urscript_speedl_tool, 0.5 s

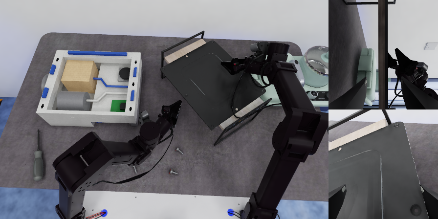R 276 693 569, -65 50 58, 76 43 49, 88. L 65 715 381, 60 2 80, 2 -100 2, 39. Camera 861, 1 89 45, 100 -1 0

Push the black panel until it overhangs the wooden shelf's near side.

speedl(in_tool([0.033, 0.012, -0.021, 0.01, 0.01, -0.01]), a=5) # right
rq_move(0) # right
speedl(in_tool([-0.030, 0.003, 0.038, 0.00, 0.06, -0.02]), a=5) # left
rq_move(144) # left
